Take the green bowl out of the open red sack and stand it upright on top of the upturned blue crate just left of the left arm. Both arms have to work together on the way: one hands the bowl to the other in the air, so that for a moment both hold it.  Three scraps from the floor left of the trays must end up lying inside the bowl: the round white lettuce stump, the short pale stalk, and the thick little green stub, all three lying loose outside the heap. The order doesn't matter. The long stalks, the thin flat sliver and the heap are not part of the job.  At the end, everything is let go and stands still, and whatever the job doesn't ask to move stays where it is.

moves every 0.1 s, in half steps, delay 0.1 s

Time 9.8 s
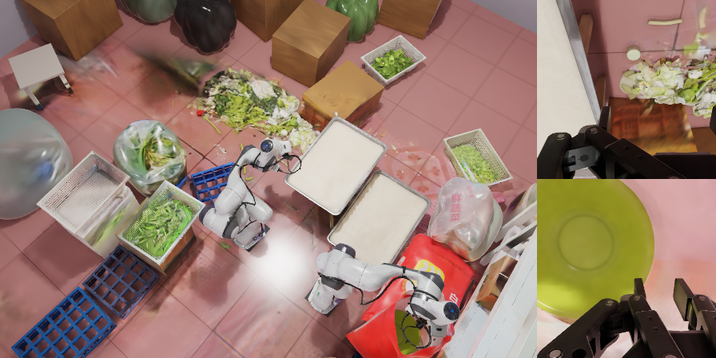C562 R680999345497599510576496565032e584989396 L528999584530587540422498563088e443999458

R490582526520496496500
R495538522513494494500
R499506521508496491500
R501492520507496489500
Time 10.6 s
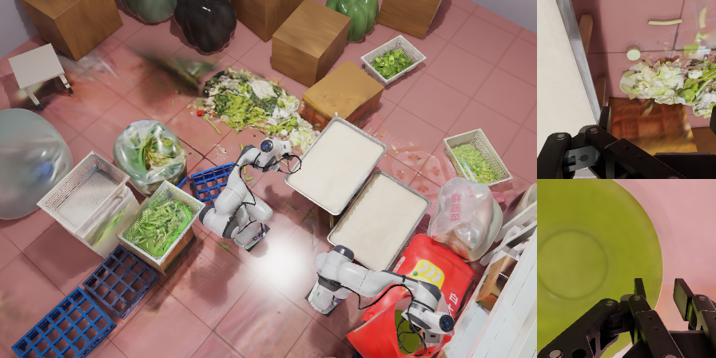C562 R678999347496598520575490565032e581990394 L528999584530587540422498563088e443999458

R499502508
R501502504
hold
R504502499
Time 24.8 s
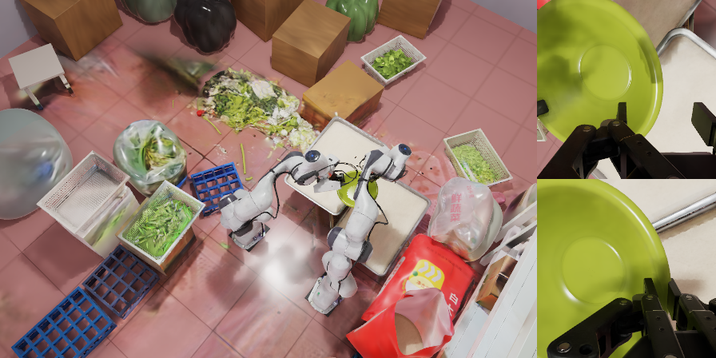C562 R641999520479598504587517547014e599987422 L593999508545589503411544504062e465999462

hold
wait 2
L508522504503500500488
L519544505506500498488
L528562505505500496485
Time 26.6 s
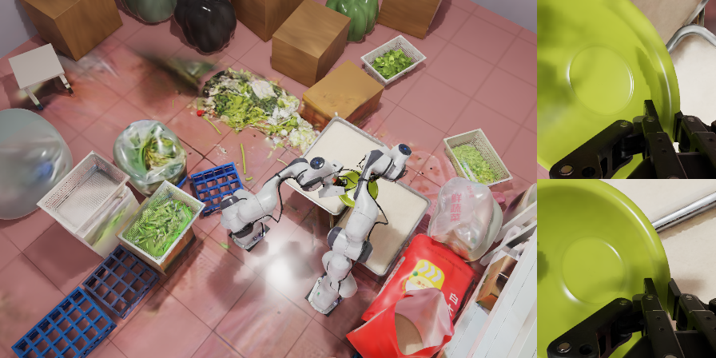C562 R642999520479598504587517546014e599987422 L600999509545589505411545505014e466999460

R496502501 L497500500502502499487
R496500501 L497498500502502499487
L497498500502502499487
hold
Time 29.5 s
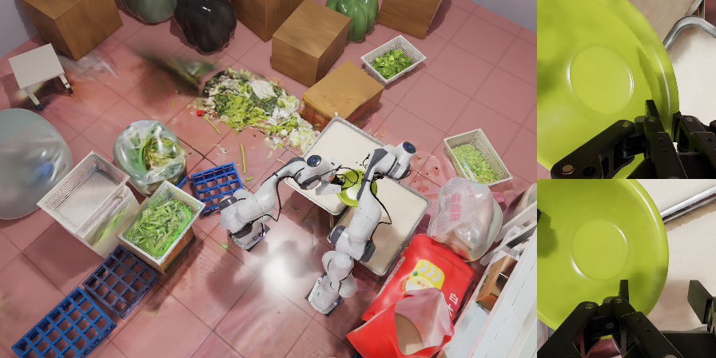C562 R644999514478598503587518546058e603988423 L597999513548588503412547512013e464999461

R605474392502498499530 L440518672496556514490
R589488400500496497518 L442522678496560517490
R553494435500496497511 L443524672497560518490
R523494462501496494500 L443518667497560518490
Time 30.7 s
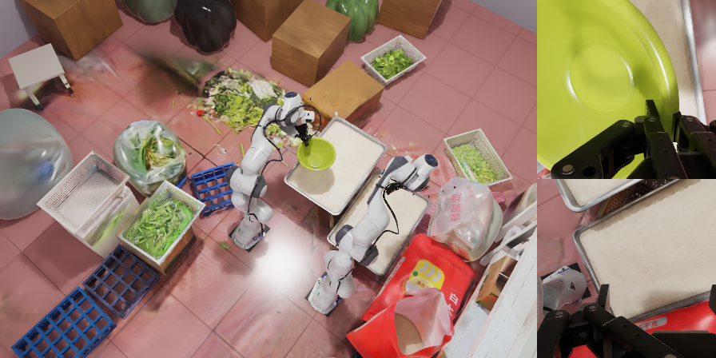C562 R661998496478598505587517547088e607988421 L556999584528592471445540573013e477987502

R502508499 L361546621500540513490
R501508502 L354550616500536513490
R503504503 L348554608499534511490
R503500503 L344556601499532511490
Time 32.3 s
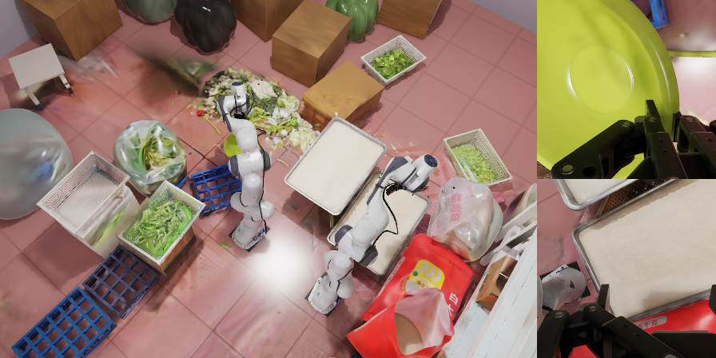C562 R661999496479598504587517547088e606988421 L462999620504593463494537593013e480990529

L382594374500518503490
L387592367503518503490
L394598372503518503490
L402604379503518503490
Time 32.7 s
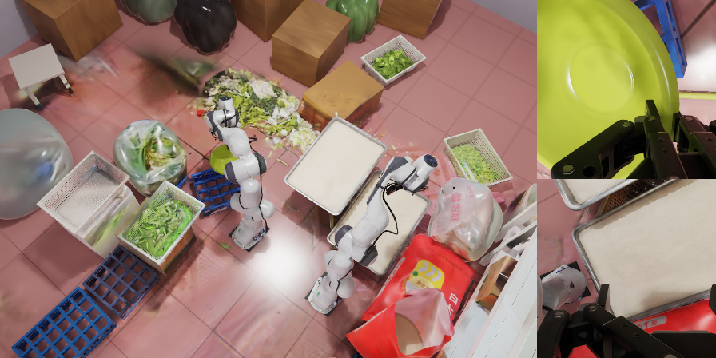C562 R661999496479598504587517547088e606988421 L442999605501593462500538593013e475988520

L427618402503514503490
L447630424501512504490
L468614449500510503490
L479594465497508505490
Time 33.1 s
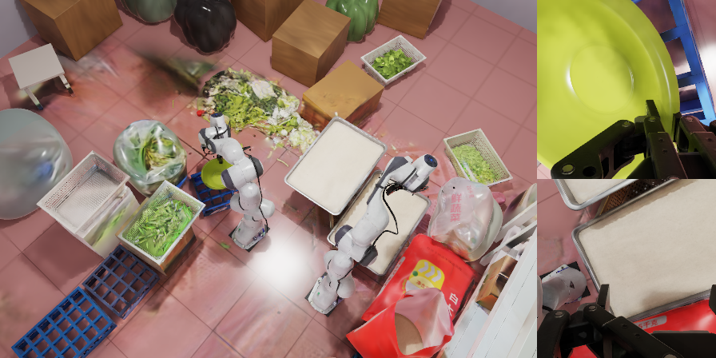C562 R661999496479598504587517547088e606988421 L431999591501593465504535593013e472988514

L482566481495508507490
L481550493494508508490
L480532498494506508490
L480520498495506507490
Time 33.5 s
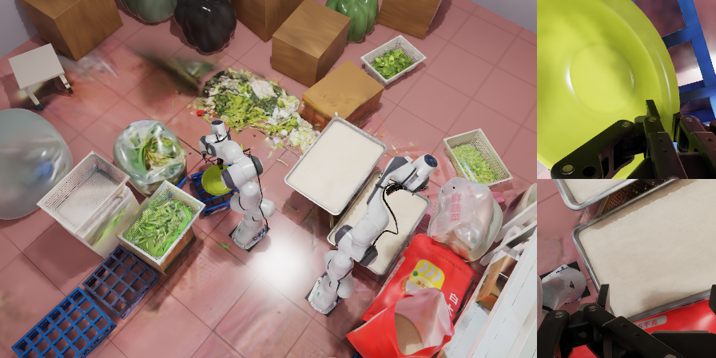C562 R661999496479598504587517547088e606988421 L431999588501594465505535594013e472988515

L483512498495506507490
L485508497497506505490
L485506497497506505490
L485506497497506505490
L485506497497504505490
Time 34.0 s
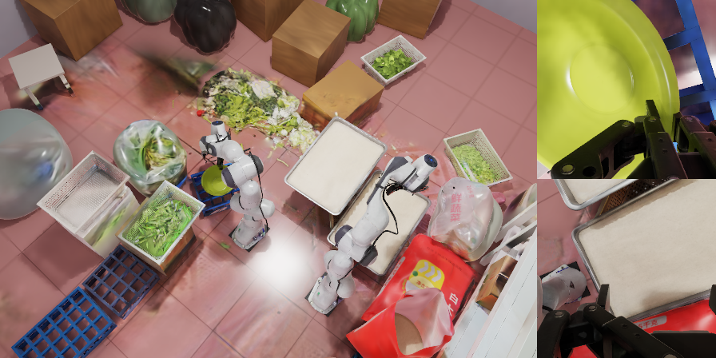C562 R661999496479598504587517547088e606988421 L430999588500594465506535593013e472988517

L487506497497504505490
L492504499
L496502498
hold
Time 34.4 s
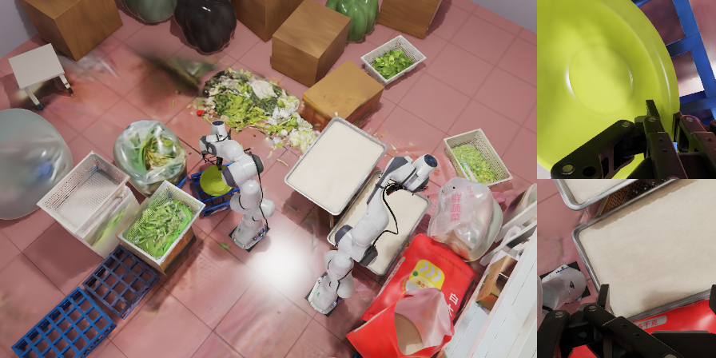C562 R661999496479598504587517547088e606988421 L429999588497593464507537593013e472988518

hold
hold
hold
hold
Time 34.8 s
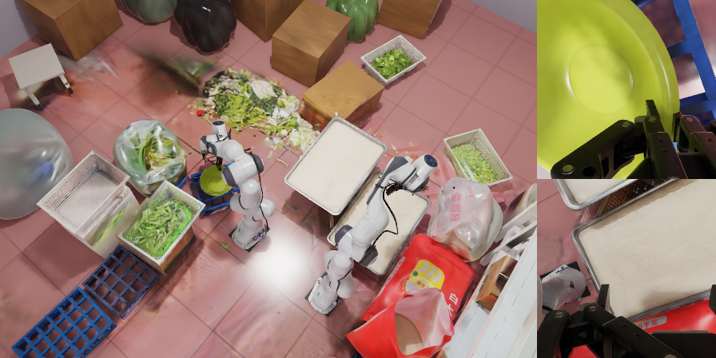C562 R661999496479598504587517547088e606988421 L428999588496593463507537593013e472988518

L503498503
L503498503
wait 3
L501498502500498500530
L501498502500498500530
L501496502500498500530
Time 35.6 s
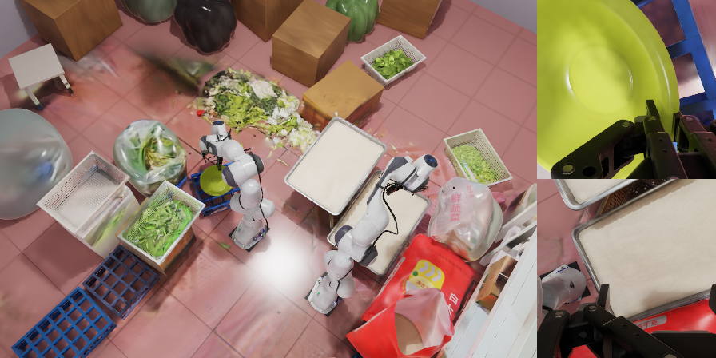C562 R661999496479598504587517547088e606988421 L428999588496593463507537593018e472988518

L501496502500498500521
L503466513499498498509
L505436525
L536404527503502497500
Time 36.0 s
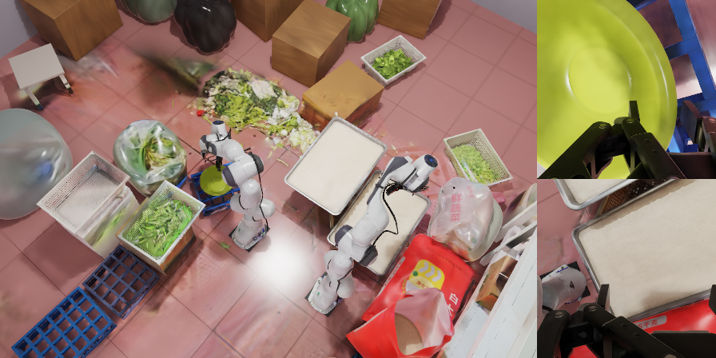C562 R661999496479598504587517547088e606988421 L428999589496593463507537593043e472988518

L567382528506506495500
L618410498512514493500
L653440469516518492500
L675482454518522490500
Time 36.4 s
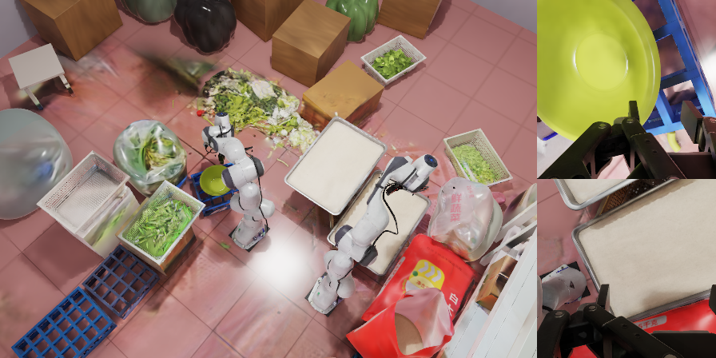C562 R661999496479598504587517547088e606988421 L436999594495593465511536593043e472987512

L684510446521524491500
L680536470521526491505
L676552496522526492505
L667564525521526491509
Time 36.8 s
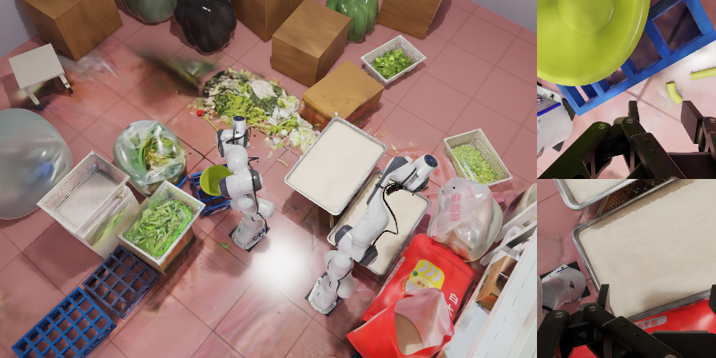C562 R661999496479598504587517547088e606988421 L461999591494596473524527593046e470988498

L662574545518524490505
L658578559515522490509
L651584567514520491505
L648588572512520493509
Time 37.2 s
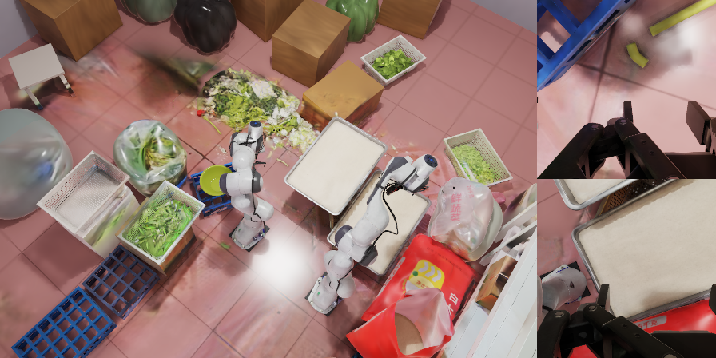C562 R661999496479598504587517547088e606988421 L485999598495599486539515591055e472987502

L647590573511520494505
L644592576511522494508
L642592580511522494500
L635600581509522495506
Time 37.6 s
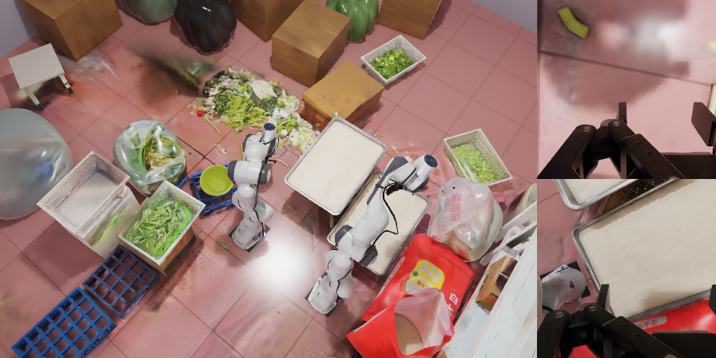C562 R661999496479598504587517547088e606988421 L506999608497600494548506587063e482988517

L628606579509520495500
L607602570506516498500
L588596559506514498500
L554566541502508499500
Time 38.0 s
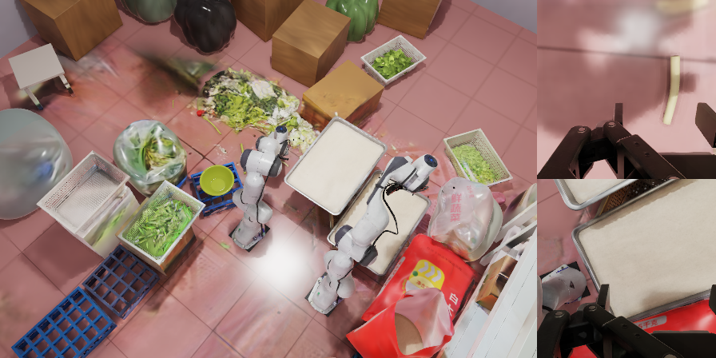C562 R661999496479598504587517547088e606988421 L525999618499600499557501582068e496992532

L527536527
L510512515
L505496509
L503492503
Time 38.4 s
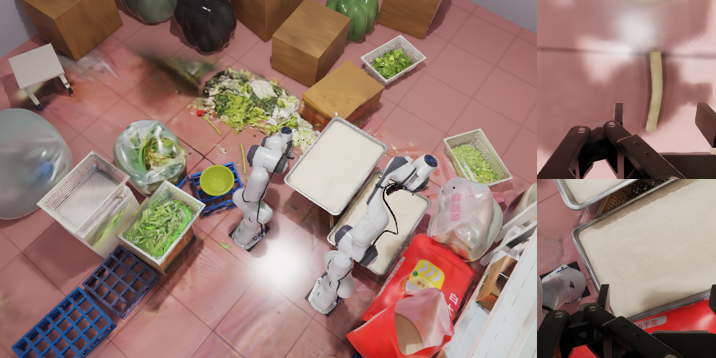C562 R661999496479598504587517547088e606988421 L530999622498600499559502581068e503997539

L500494500
L499496498
L497496497
L500498497
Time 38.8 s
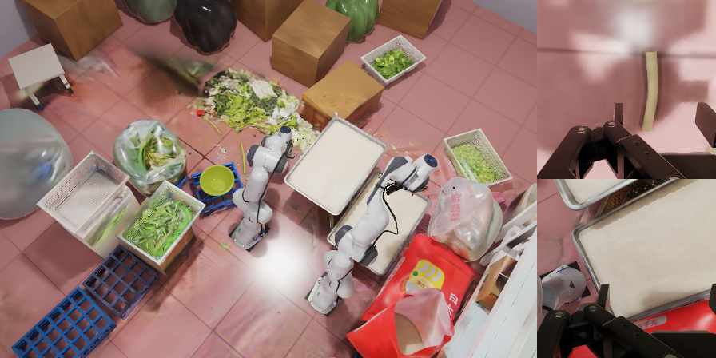C562 R661999496479598504587517547088e606988421 L530999623500600499559501581068e503997539

L502498496
L502498496
L499498496
L499498496
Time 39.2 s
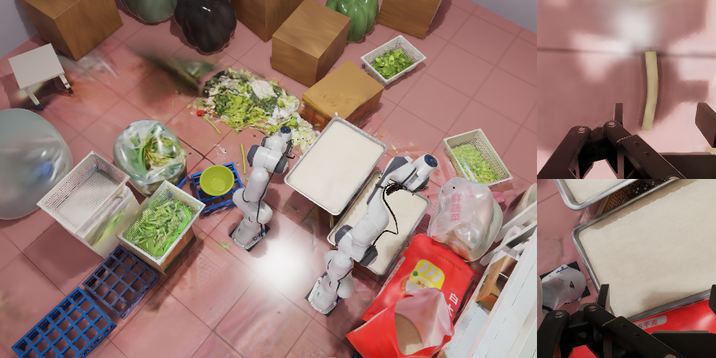C562 R661999496479598504587517547088e606988421 L530999622500600500559501581068e503997539

L497498497
L497498497
L499498496
L499500496
L499500496
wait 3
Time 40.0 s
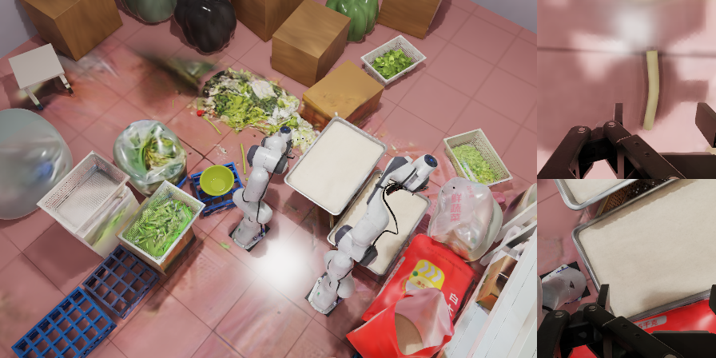C562 R661999496479598504587517547088e606988421 L530999622500600500559501581068e503997539

hold
hold
L498518501500502500480
L497536500500502500480
L497550503502502499477
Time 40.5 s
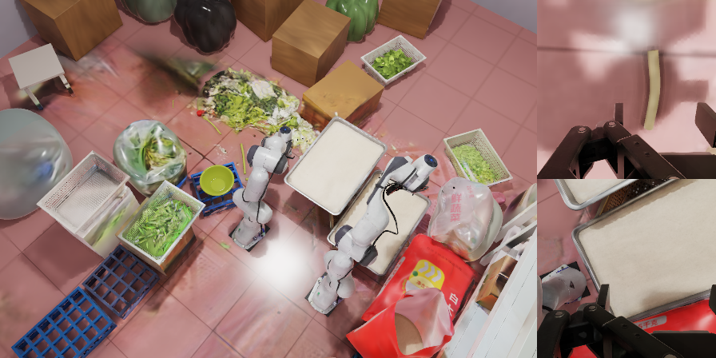C562 R661999496479598504587517547088e606988421 L530999622500600499559501581060e503997539

L498562504500502500492
L499570508
L500572510
L502558514
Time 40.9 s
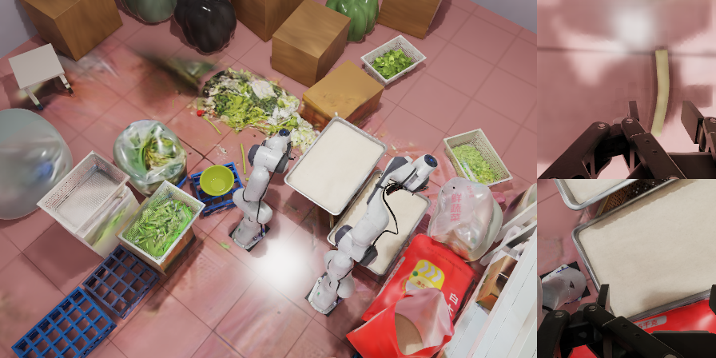C562 R661999496479598504587517547088e606988421 L530999620500600500559500581044e504998541

L501542517
L503528519
L504520520
L504518520
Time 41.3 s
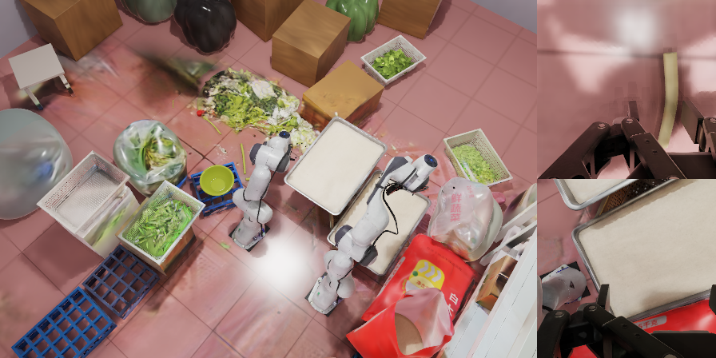C562 R661999496479598504587517547088e606988421 L529999620500600499559501580044e506999543

L504518517
L503518513501500502460
L501514507501500502460
L501506502500500500460
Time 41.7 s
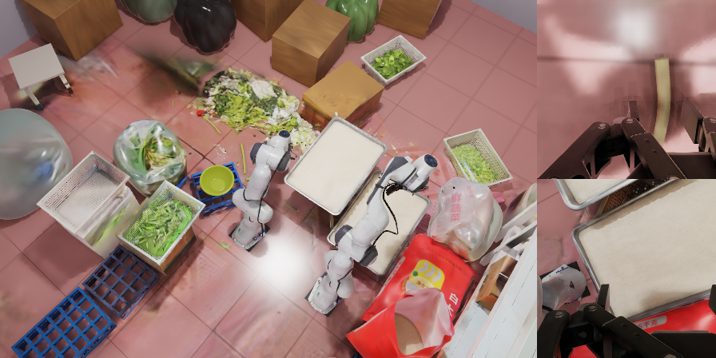C562 R661999496479598504587517547088e606988421 L530999622500600500560500580036e507999545

L502500499500500500472
L496498493500498500485
L496498493498498501485
L496498493498498501485
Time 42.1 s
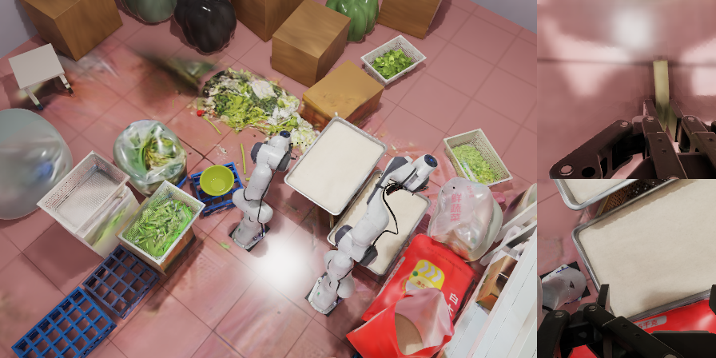C562 R661999496479598504587517547088e606988421 L530999623500600500560500580015e508999546

L496498493
L496498493
L496498493
L496498493
L496498493
L496498493
L496498493
L487464487498494501490
L477432482497488500490
L454384470497476500490
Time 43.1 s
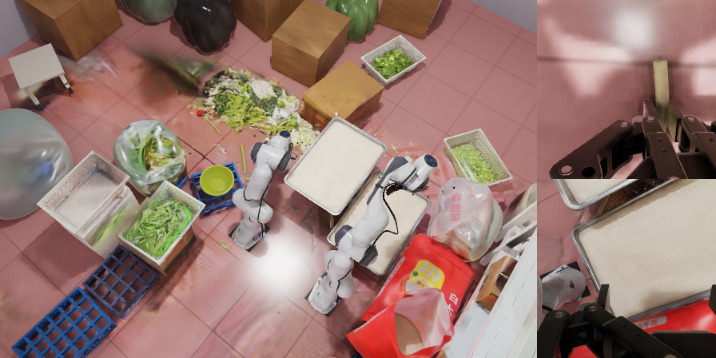C562 R661999496479598504587517547088e606988421 L529999622500600499558501581015e506999545

L436344460500468500490
L409332440502456499490
L391336422502448499490
L374360407500442497490
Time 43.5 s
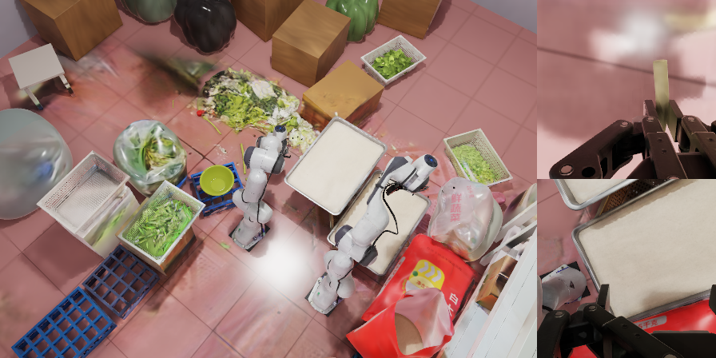C562 R661999496479598504587517547088e606988421 L519999619498600496542504591015e497994534

L366382401500438497490
L360396403502436496490
L358400407503434497490
L358400410503432497490
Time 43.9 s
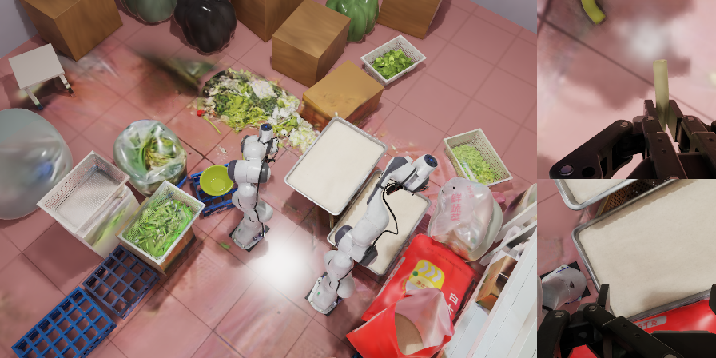C562 R661999496479598504587517547088e606988421 L498999606500600493510507599015e478987513

L359400412504432499490
L359400414506432501490
L357404416504434502490
L353416417505434503490
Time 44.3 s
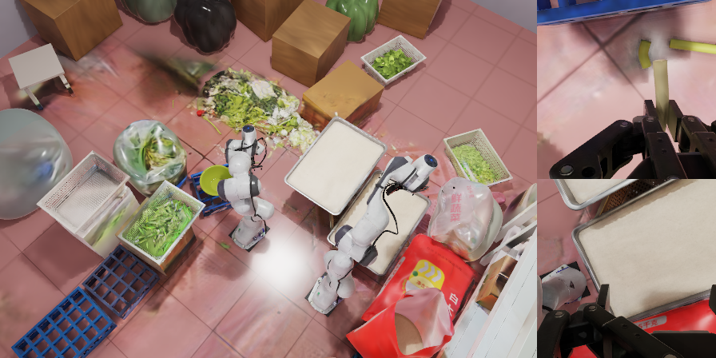C562 R661999496479598504587517547088e606988421 L476999593504599490474511596015e468989491

L347430416505436503490
L343454417504440505490
L339472415504442505490
L348500421504450505490
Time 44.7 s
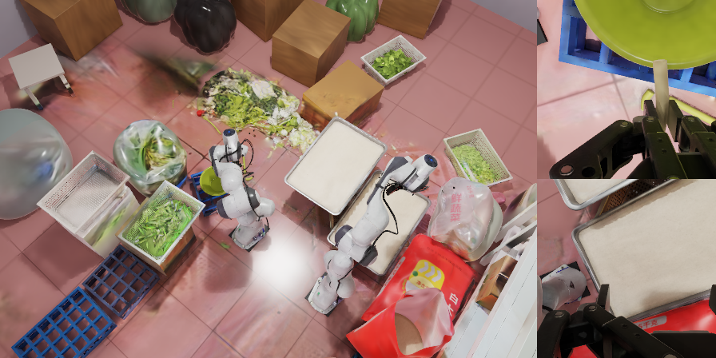C562 R661999496479598504587517547088e606988421 L453999580507599490444512582015e468994474

L355520425502458506490
L382542439502472506490
L403556456504484507490
L437542480504494507490
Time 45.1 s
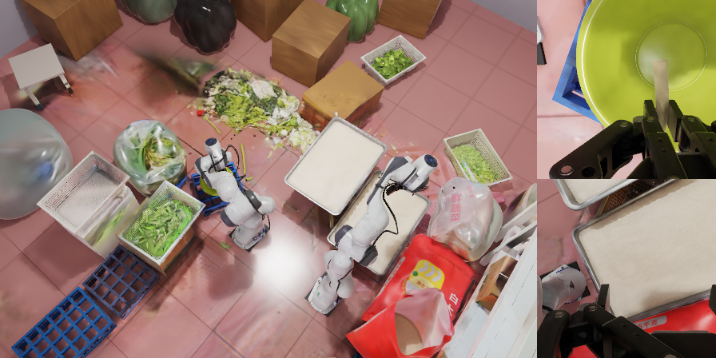C562 R661999496479598504587517547088e606988421 L433999567510599491427513568015e471996468

L459526495502500509490
L471510506500504510490
L474500509500506510490
L475498510500506510490
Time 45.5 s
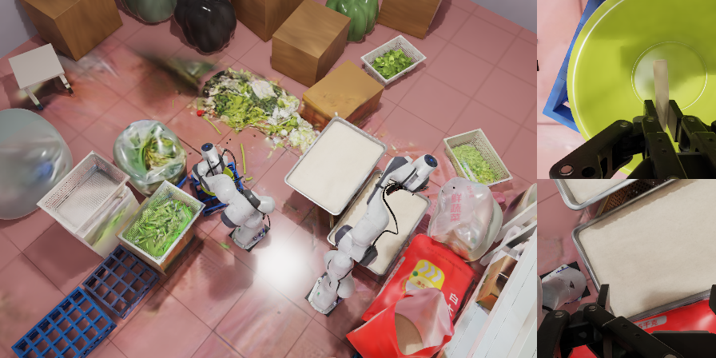C562 R661999496479598504587517547088e606988421 L429999565511599493425513565015e471996468

L475498510500506510490
L478496508501504507490
L484496506499504506490
L490496503
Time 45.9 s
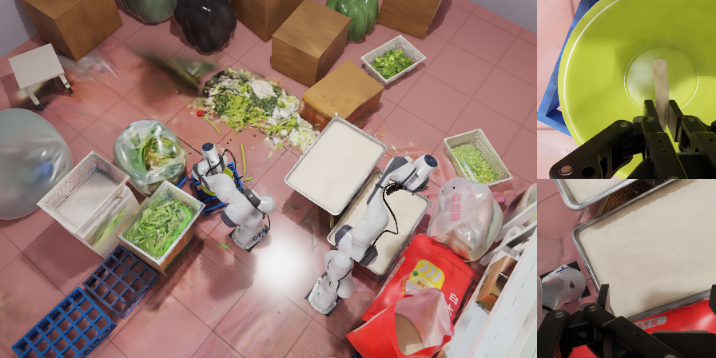C562 R661999496479598504587517547088e606988421 L427999566508599493426510566015e471996469

L493496501
L494496499
L496498498
hold
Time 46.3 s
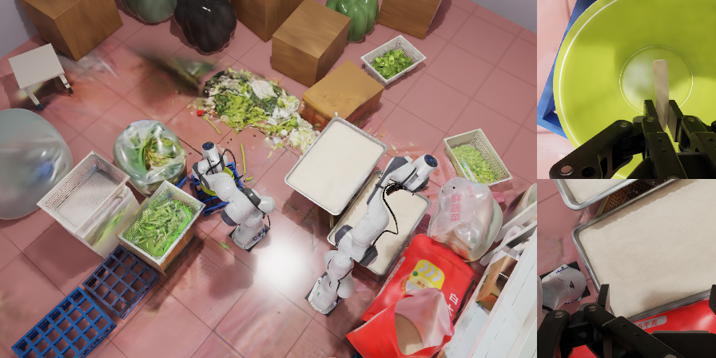C562 R661999496479598504587517547088e606988421 L426999566506600493427510567015e471995470

hold
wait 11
L502522499
L502542499
L499564498
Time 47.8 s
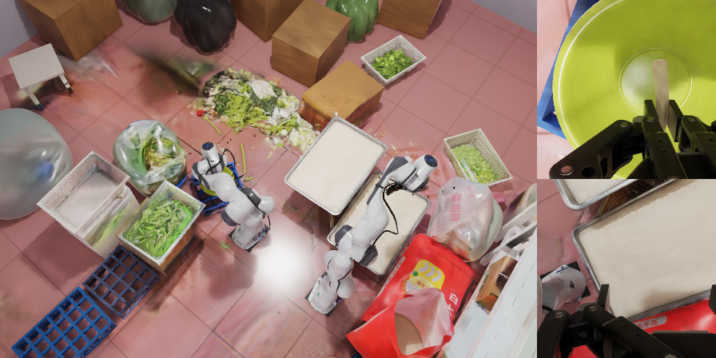C562 R661999496479598504587517547088e606988421 L426999566506600492426510567015e471995471

L496580501
L496584501
L497582503501500502490
L498558504501500502514
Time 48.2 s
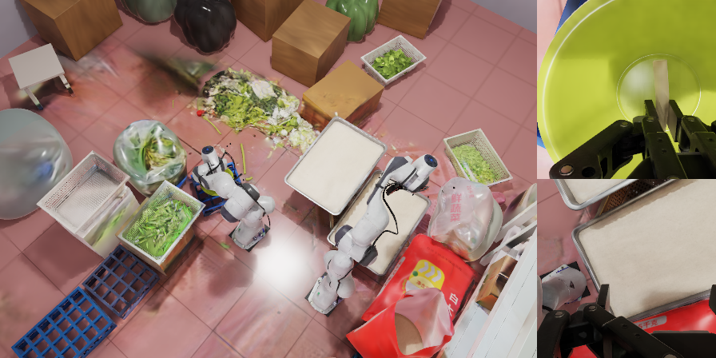C562 R661999496479598504587517547088e606988421 L425999565507600493426510567015e470993476

L499536506501502502511
L501516507503502500511
L500506510
L502468509
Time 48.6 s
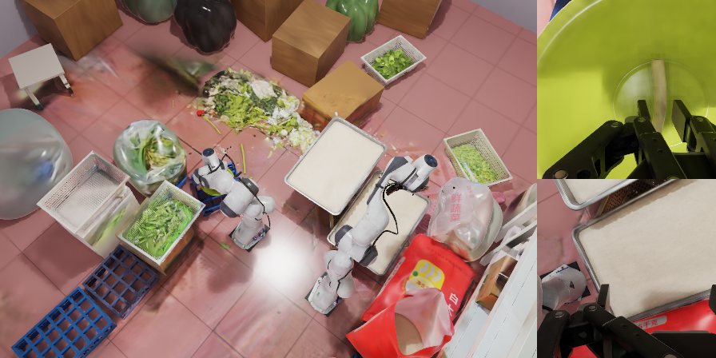C562 R661999496479598504587517547088e606988421 L425999565506599492426510567027e469991481

L502434509
L517386514503504500500
L534346522503508503500
L581362542505518509512
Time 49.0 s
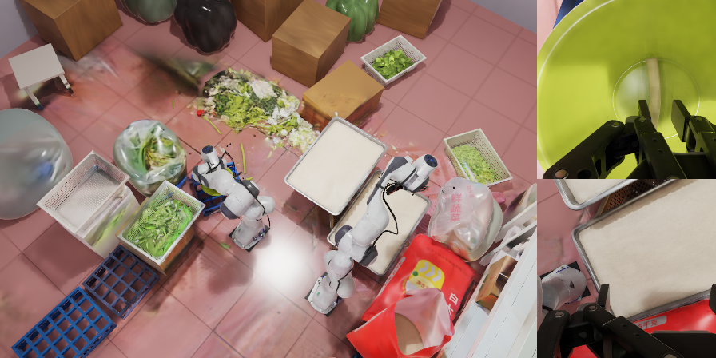C562 R661999496479598504587517547088e606988421 L424999565505599490428511568026e470992478

L625394560505524512512
L662444570503532513522
L680480576499536514511
L683502574496536517520
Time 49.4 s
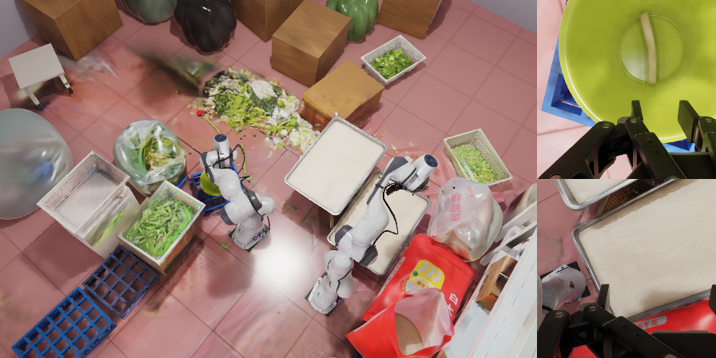C562 R661999496479598504587517547088e606988421 L438999575495599491439504579043e471995470

L679508572496536517510
L664536572496534517518
L651566572494534518508
L611616556493524514510
